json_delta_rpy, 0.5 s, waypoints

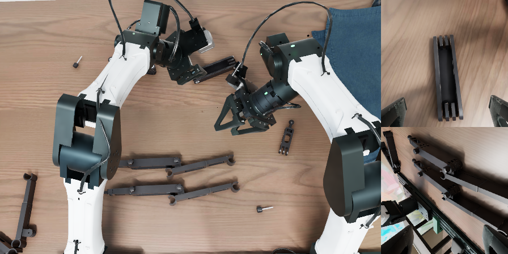R 297 -51 148, -30 70 -65, 6 -67 -74, 57. L 501 10 88, 23 -63 -74, -95 -31 -3, 72. Camera 30 19 907, 34 1 -94, -2 -100 -2

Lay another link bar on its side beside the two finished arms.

{"right": {"position": {"x": 15.4, "y": -10.3, "z": 20.8}, "rotation": {"roll": 9.6, "pitch": -17.7, "yaw": 8.7}}, "left": {"position": {"x": -3.1, "y": 1.4, "z": -34.1}, "rotation": {"roll": 2.2, "pitch": 3.5, "yaw": 3.1}}}
